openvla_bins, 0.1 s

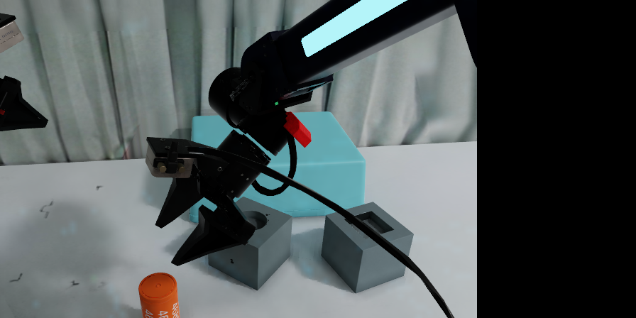R -76 92 512, -66 75 8, 39 42 -82, 74. L -269 -53 550, 47 29 84, -80 -26 54, 53. Camera 470, 0 -88 -48

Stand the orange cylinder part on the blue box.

124 129 127 129 126 127 195 128 128 128 128 128 128 137
